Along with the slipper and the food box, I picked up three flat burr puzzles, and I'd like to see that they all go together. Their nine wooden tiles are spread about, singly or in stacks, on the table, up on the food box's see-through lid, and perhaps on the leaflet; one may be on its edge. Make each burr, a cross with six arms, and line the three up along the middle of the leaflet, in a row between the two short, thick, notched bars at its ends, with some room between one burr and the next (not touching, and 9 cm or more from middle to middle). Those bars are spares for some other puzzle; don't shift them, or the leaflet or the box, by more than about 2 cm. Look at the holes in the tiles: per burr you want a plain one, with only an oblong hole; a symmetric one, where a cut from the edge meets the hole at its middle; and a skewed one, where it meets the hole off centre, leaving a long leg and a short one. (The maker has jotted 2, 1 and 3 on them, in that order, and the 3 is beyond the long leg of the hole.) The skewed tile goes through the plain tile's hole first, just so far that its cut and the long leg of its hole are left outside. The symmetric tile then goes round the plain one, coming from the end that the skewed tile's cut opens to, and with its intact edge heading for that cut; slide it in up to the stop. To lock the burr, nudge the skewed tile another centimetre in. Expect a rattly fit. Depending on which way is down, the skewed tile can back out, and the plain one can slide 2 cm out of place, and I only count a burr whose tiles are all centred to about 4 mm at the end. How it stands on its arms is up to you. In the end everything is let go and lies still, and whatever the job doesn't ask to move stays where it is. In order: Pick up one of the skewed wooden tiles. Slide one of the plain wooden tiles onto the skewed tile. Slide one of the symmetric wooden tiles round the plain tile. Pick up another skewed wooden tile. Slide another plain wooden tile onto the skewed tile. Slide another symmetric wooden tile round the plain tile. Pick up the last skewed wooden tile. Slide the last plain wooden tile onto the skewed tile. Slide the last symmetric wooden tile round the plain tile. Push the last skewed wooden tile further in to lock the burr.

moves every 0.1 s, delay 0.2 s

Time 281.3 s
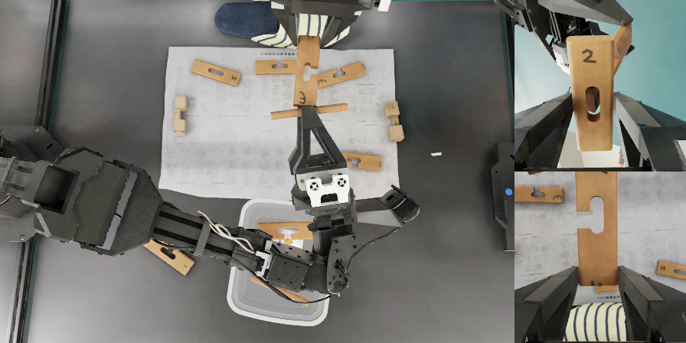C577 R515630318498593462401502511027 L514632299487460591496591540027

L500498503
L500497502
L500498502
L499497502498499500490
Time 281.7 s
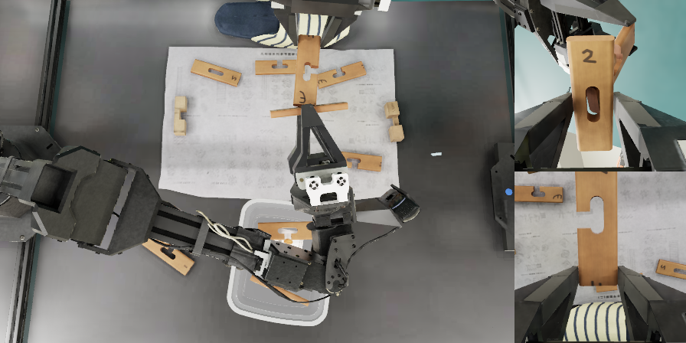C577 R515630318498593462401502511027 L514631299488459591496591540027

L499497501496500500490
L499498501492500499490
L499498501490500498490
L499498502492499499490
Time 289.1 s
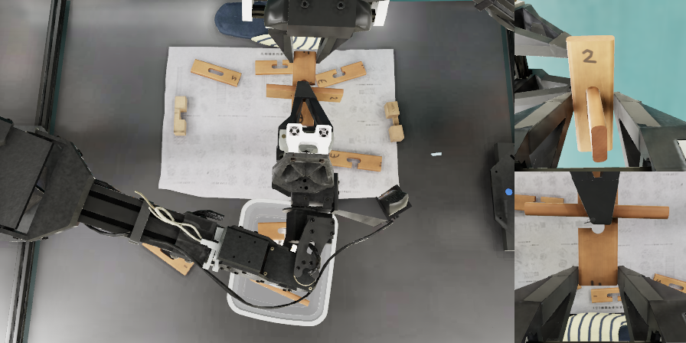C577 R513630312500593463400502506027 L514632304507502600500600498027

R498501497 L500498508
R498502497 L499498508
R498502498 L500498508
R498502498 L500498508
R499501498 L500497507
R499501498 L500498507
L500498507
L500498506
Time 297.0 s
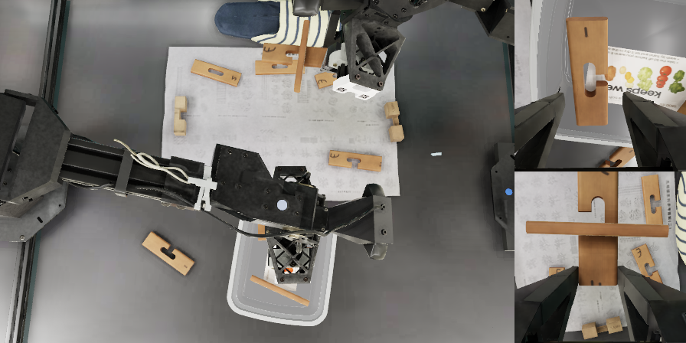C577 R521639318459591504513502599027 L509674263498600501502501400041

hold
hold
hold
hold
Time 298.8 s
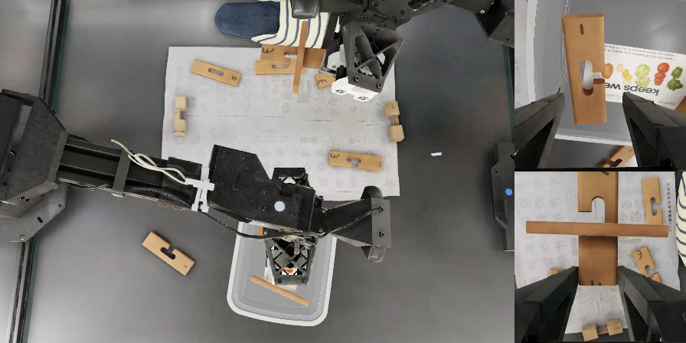C577 R521639318458591504512501599027 L508674262499600501501501400041

L496505506
L497504505
L497505503
L497506503
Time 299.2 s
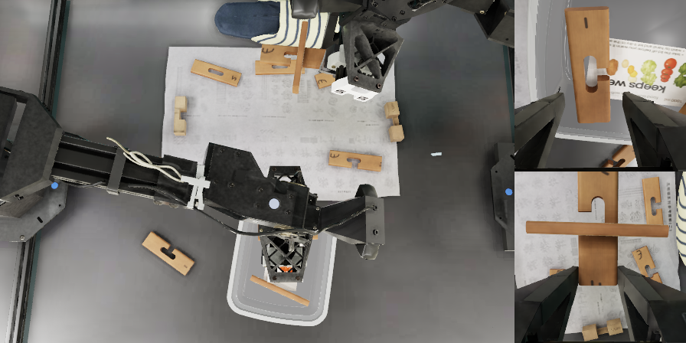C577 R521639318459591504512501599027 L507676263499600500501500400041

L496507501
L496507501
L497506501
L498507500
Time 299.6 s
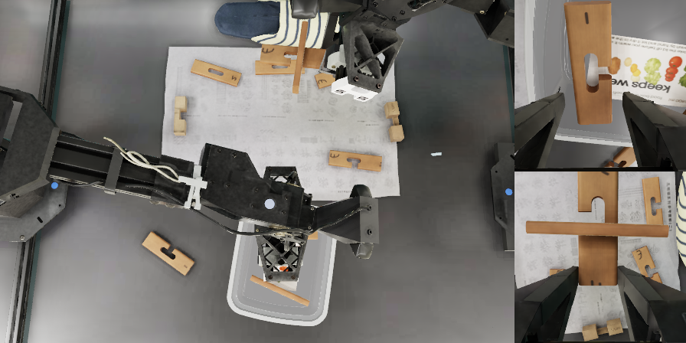C577 R521639318459591504512501599027 L506677263499600500501500400041

L498507499
L499505500
L500504500
hold
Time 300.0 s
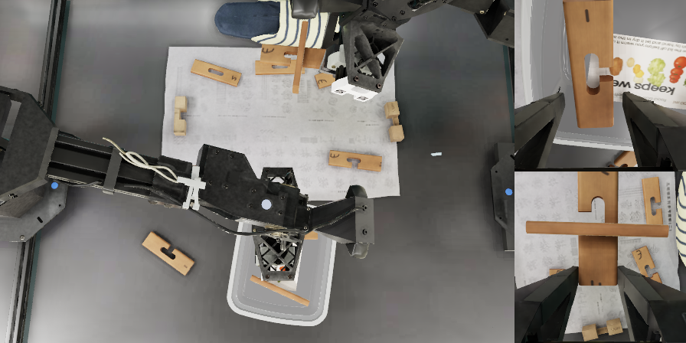C577 R521639318459591504512501599027 L505679264499600500501500400041

hold
hold
hold
hold
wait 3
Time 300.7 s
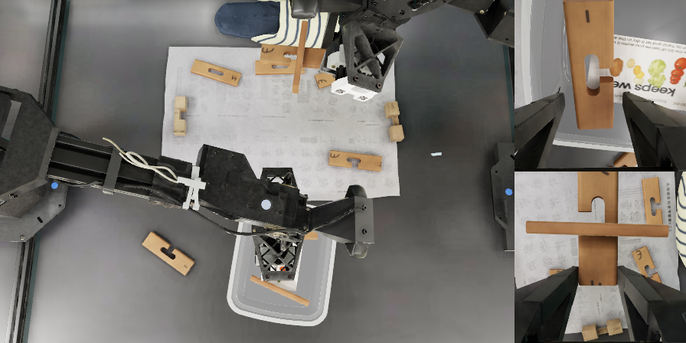C577 R521639318459591504512501599027 L505680264499600500501500400041

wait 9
L499502500
L499503500
L499502500
hold
hold
hold
hold
hold
hold
L500500500500500501460
L500500501500500501460
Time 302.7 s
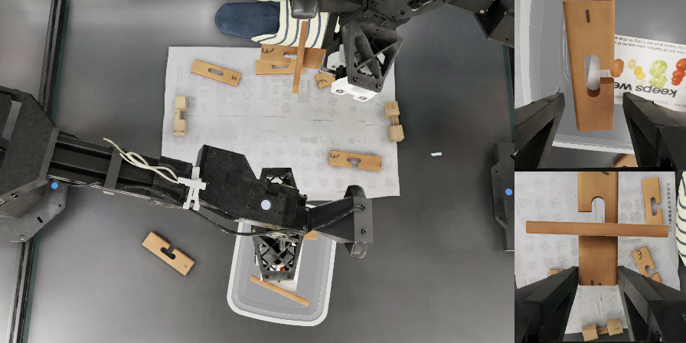C577 R521639318459591504512501599027 L505680264499600500501500400041

L500500500500500500473
L501499499500500500473
L501499499500500500474
hold
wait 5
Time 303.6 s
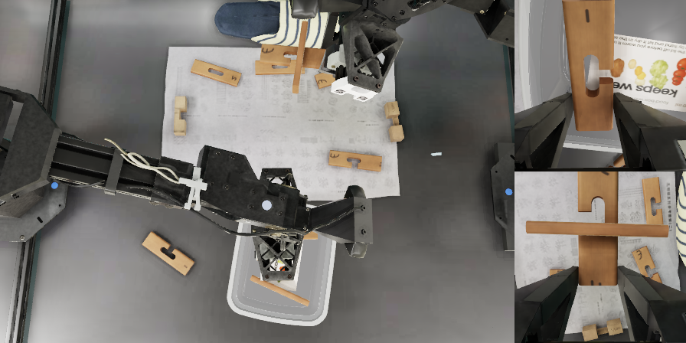C577 R521639318459591504512501599027 L504680264498600501501501400027

R501501492 L500495500
R500500484 L501490500
R500501471 L501481500
R501499461 L501472500
R502498463 L502474501505497493490
R503497470 L502477502509493486490
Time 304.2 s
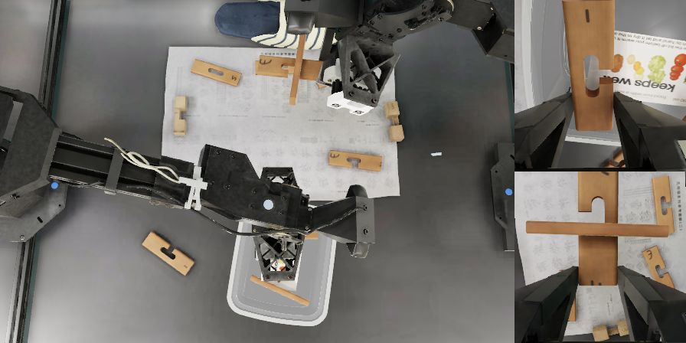C577 R520640310459591504514502599027 L504677264496600501501501400027

R504498484 L502480502512492483490
R504499494 L501484501513493483490
R504499498 L502484504514493483490
R504499498 L502484506514492483490
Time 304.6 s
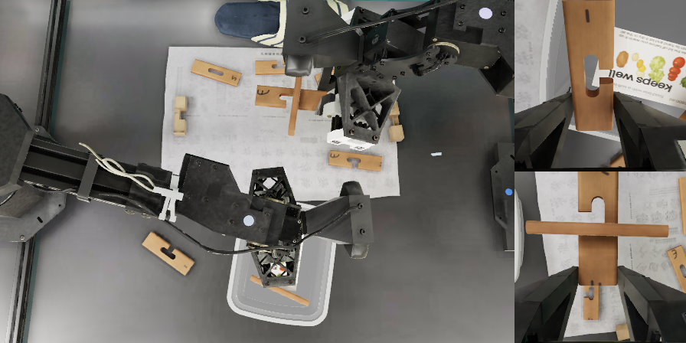C577 R519640303459591504512502599027 L506673264509599512512511401027

R504498498 L502483507514492482490
R504498499 L502483509514493482490
R503499499 L503484509514493483490
L503483509514493483490
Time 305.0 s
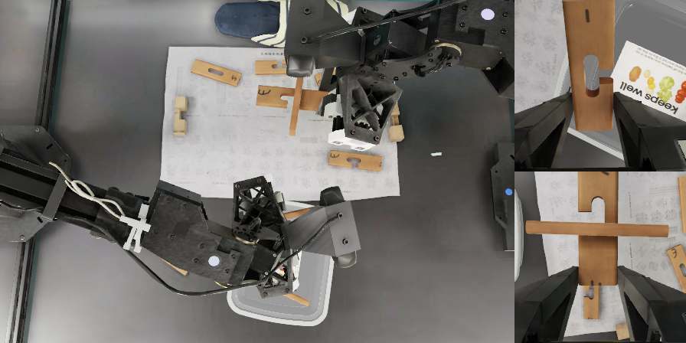C577 R520640303458591504513501599027 L507669267527591532529524407027

L503483510515493484490
L504483510515493484490
L504482511515492484490
L503485512515492484490
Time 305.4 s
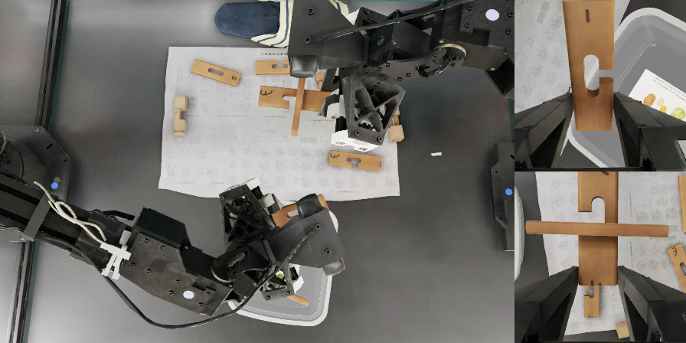C577 R520639303458591504512501599027 L509665269538579548543531415027

L503488513516492485490
L503490513516492485490
L503491512516492486490
L503491512516492486490
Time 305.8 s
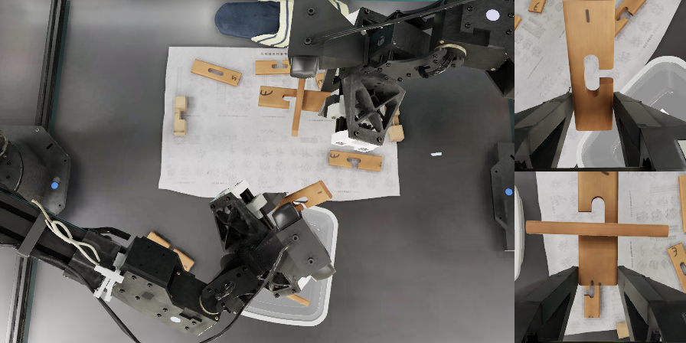C577 R520639303458591504512501599027 L512659273547559566561532428027

L503491513516491486490
L503490513517491486490
L504490512516491485490
L505487511516491484490
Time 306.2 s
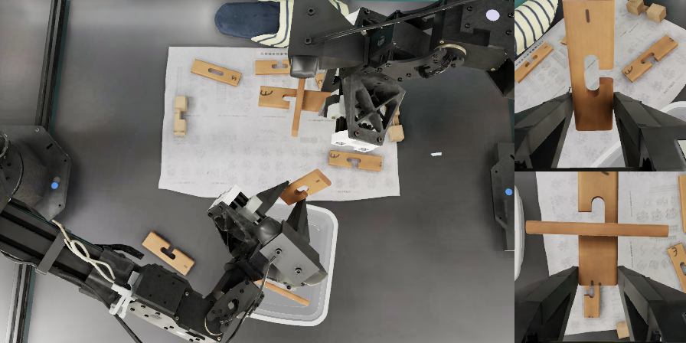C577 R520639303458591504512501599027 L513657277547541578573532439027

L505487510516491484490
L505487511516491484490
L505488511515491485490
L504489511514492486490
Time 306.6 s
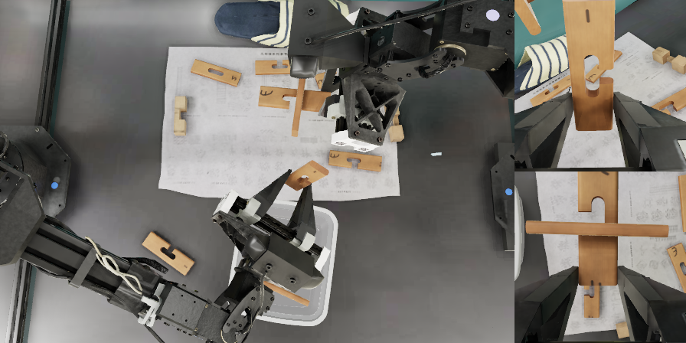C577 R520639303458591504512501599027 L514653281543518589585526454027

L502491511510493489490
L502492511510493490490
L502491511511493488490
L501491510510493489490
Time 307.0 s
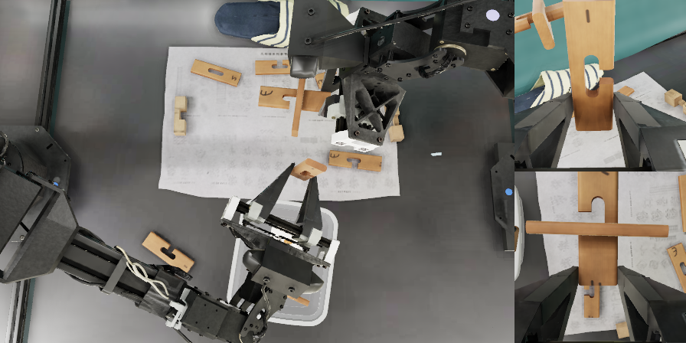C577 R520639303458591504512501599027 L515651284536499593592518465027

L501492509509494490490
L501493508509494491490
L501494506506496494490
L500495504504498497490
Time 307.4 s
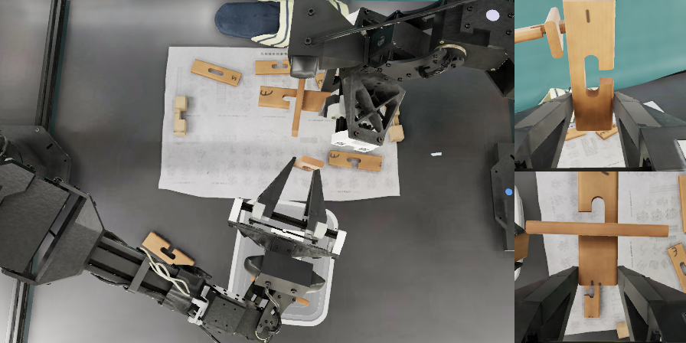C577 R520639303458591504512501599027 L516650286527484595596508474027

L500496504
L500496503
L500495503
L500495503
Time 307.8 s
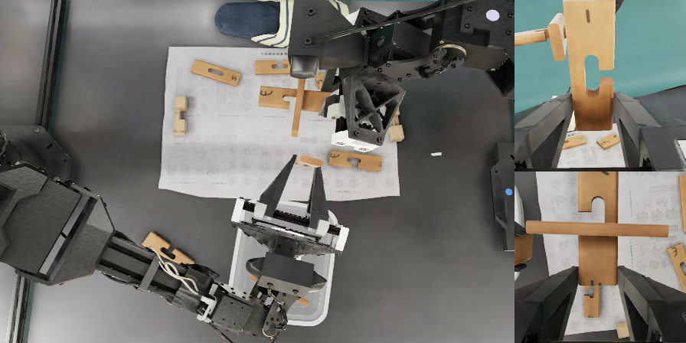C577 R520639303458591504512501599027 L516649287526482595597507475027

L500497503
L500497502
L499498501
hold
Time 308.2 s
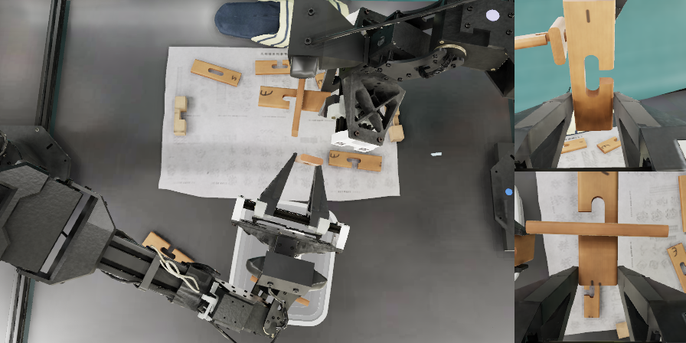C577 R520639303458591504512501599027 L516649287525481595597507476027

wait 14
L496498503499500497490
L492496506498501495490
L489495508498501494490
L489496509498500494490
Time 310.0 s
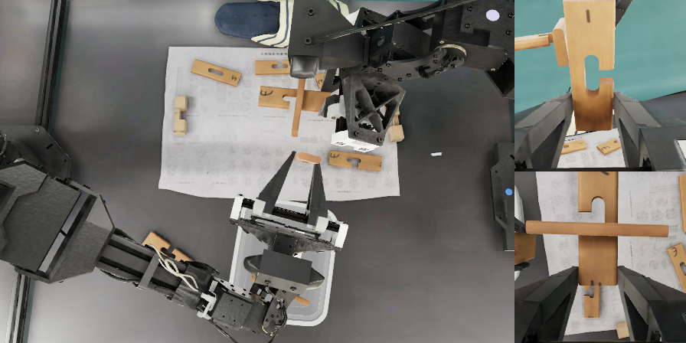C577 R520639303458591504512501599027 L515648288525480595597504475027

L493499508499500496490
L494500508
L495501508
L496500509
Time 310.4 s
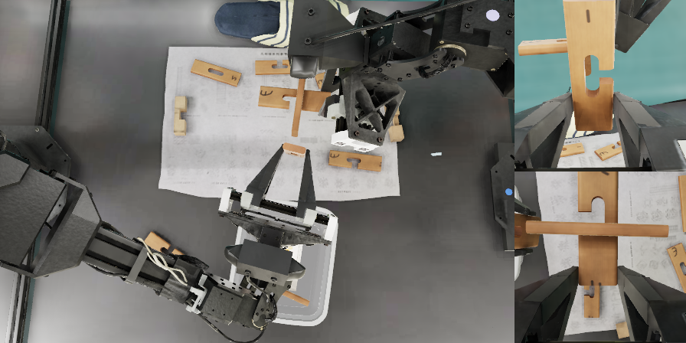C577 R520639303458591504512501599027 L512646290525480595597497474027

L498501509
L500500508
L502500508
L502501506
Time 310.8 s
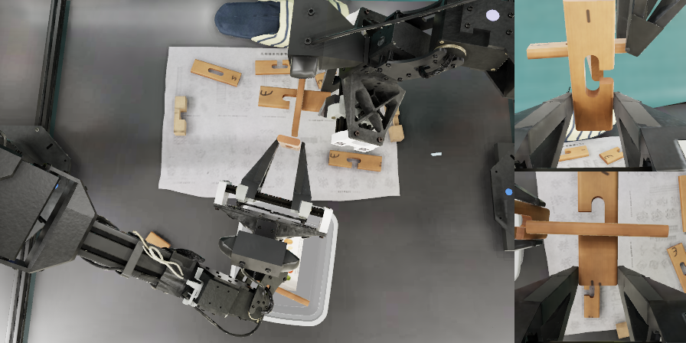C577 R520639303458591504512501599027 L511646292524480595597497474027

L502501504
L501502503
L501501502
L500501502
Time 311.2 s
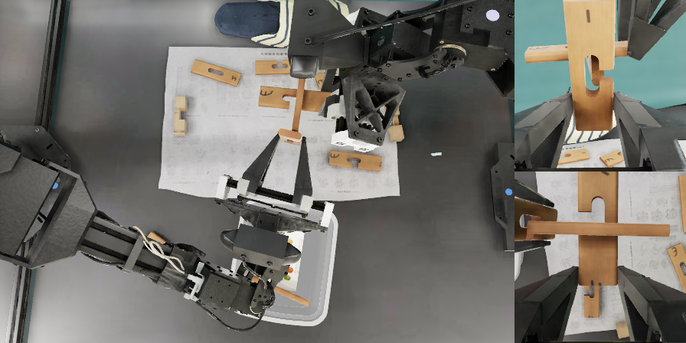C577 R520639303458591504512501599027 L511646294525481595597497474027

L500501502
L500501502
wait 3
L502499501499499501490
L503499501
L504499500
L505498500500499501490
L506498500
L506499501
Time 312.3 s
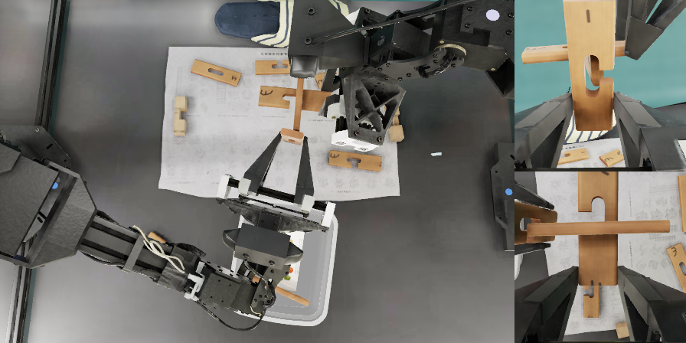C577 R520639303458591504512501599027 L512646294525481595597498474027

L506500500500500502490
L506501500
L507501500
L507500500
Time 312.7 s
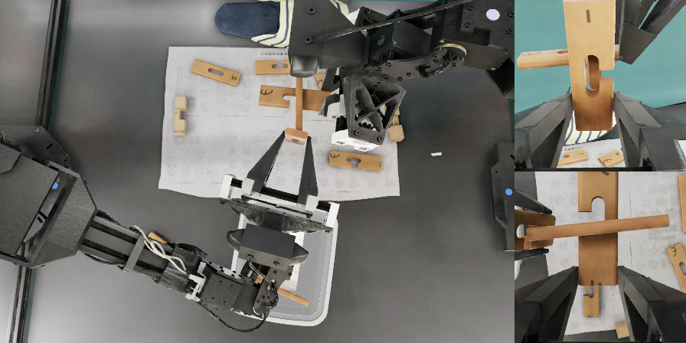C577 R520639303458591504513501599027 L513645294525482595597499474027

L506499501500494500490
L504498501500489499490
L503498501500486498490
R499502500 L502497501501486497490
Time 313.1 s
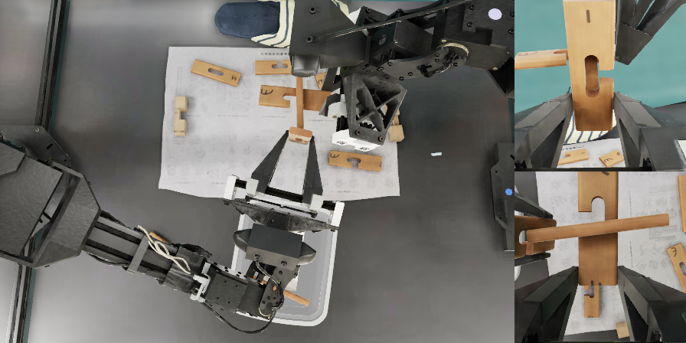C577 R520639303458591504513501599027 L514644294519483597598499480027

R499503499 L501497501501490497490
R499503500 L502497500501494498490
R499503500 L502497501497496499490
R500504499 L502498502494497500490
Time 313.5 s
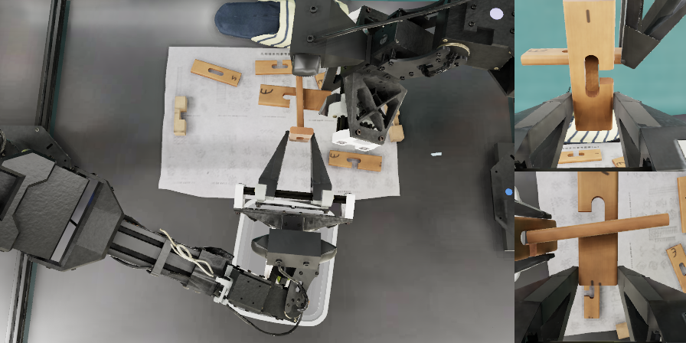C577 R520639303458590504513501599027 L514644294508483598600497492027

R499503499 L502499503491498499490
R500504500 L501500503489498499490
R499502500 L501500504487498499490
L501501503487498499490
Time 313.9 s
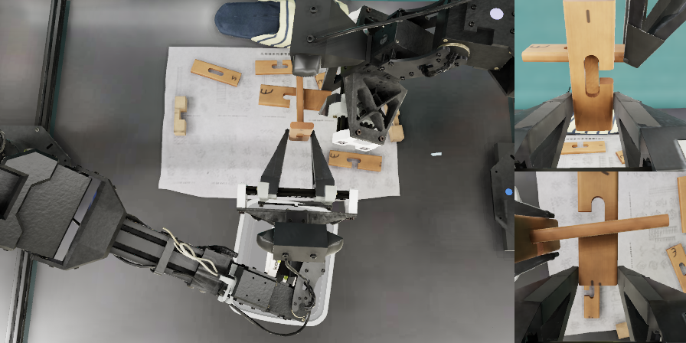C577 R520639303458591504512501599027 L514644295504490599600497496027

L500500503491501499490
L499499502495505499490
L498499501498507499490
L497500501499506499490
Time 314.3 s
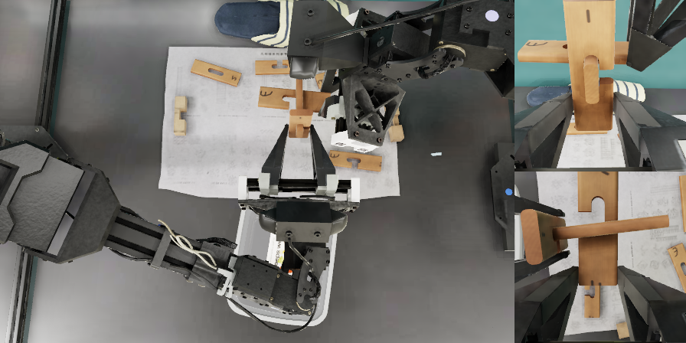C577 R520640302458591504512501599027 L513645298503502600600496497027

L498500500500504500490
L500499498
L501498497
L501499497
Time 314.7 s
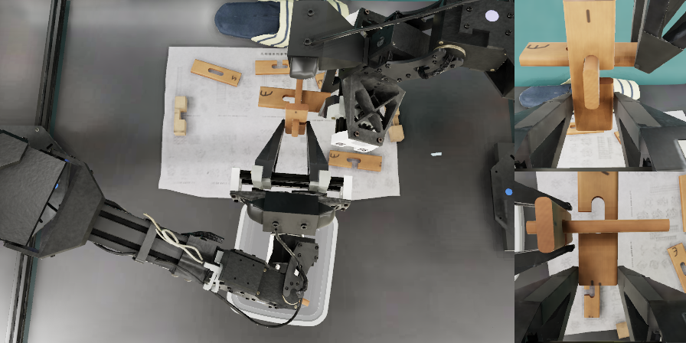C577 R520640302459591504512501599027 L512646299508503600600496492027

L501499497
L501499497
L501499497
L500499498
L500499497
L500499498
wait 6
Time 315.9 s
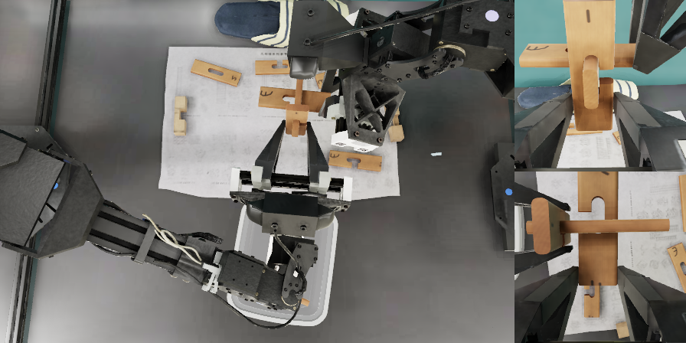C577 R520640302459591504512501599027 L513646298509503600600496491027

L500500503500500502490
L500499506500500505490
L500500508500500504490
L501499510
L501499510
L500500511
L500501512
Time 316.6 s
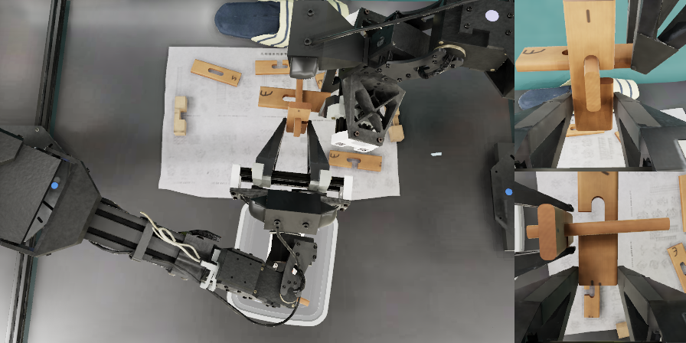C577 R520640302459591504512501599027 L513645299510503599600499490027

L500500510
L500500509
L501499510
L501499511
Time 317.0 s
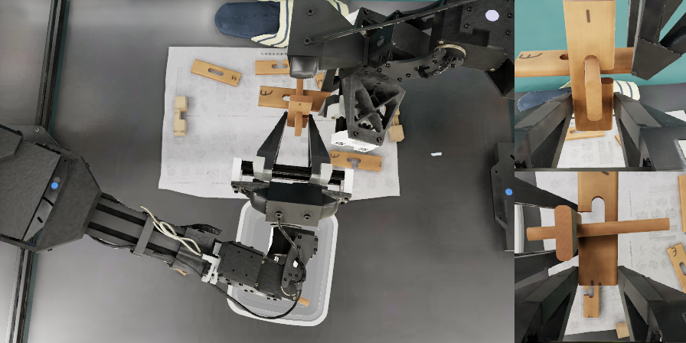C577 R520640303459591504512501599027 L513645301510503599599499490027

L501500512
L501500511
L502500508
L502500508501500501490
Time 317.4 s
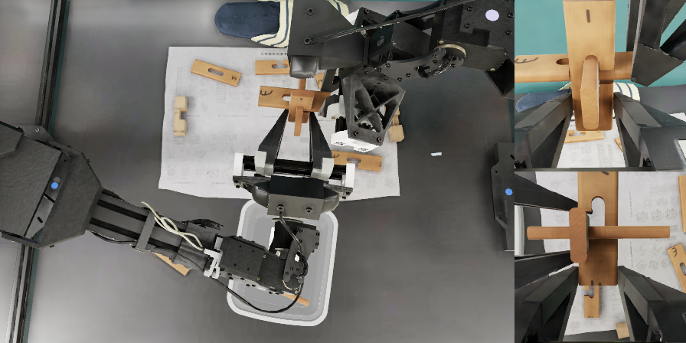C577 R520639303458591504512501599027 L514645303510503599600499490027

L502500508501501501490
L501500511500502501490
L501499513
L501500513
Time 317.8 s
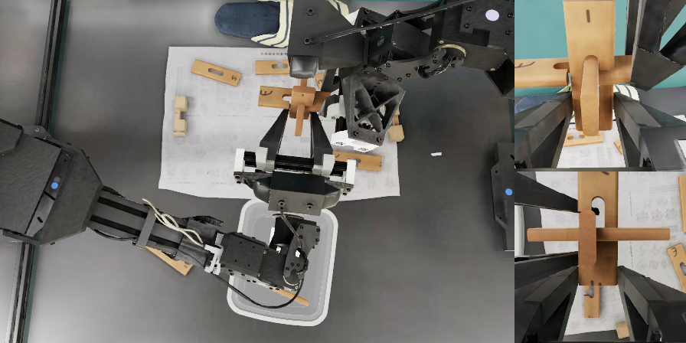C577 R520639303459591504512501599027 L514645304511503599599500489027

L500500510
L500501508
L500501507
L500501508
